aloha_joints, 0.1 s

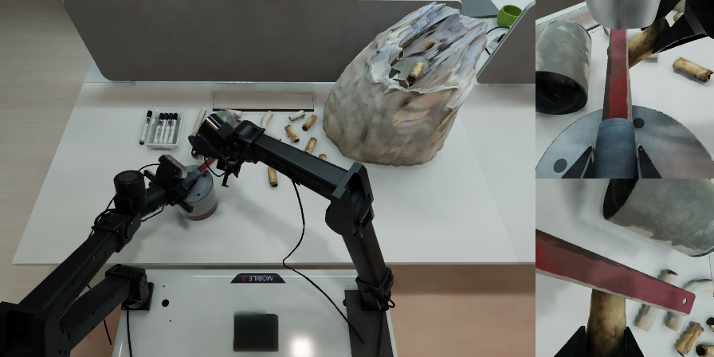R joints 55 119 112 -55 20 -29, 347 71 144, 50 15 -85, 85 -25 46, 23. L joints -10 49 21 2 25 15, 278 179 134, 71 -57 -41, -63 -77 -3, 26. Camera -158 -18 879, 51 -1 -86, 0 -100 1
[-0.176, 0.849, 0.361, 0.037, 0.445, 0.270, 0.29, 0.953, 2.085, 1.957, -0.963, 0.347, -0.500, 0.26]

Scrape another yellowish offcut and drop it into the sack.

[-0.178, 0.849, 0.353, 0.001, 0.443, 0.271, 0.00, 0.956, 2.035, 1.924, -0.957, 0.347, -0.496, 0.00]
